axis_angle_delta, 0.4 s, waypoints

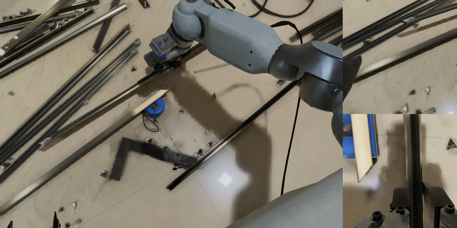R 559 -128 68, 9 29 -95, 99 10 13, 16. L 308 336 225, 79 -22 -57, -28 -96 -3, 101. Camera 124 63 1184, 25 -14 -96, -48 -88 0

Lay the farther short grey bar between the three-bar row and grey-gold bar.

right position: -2.3 16.0 -0.6; rotation: 0.11 -0.71 0.69 8.8; gripper: 0.0
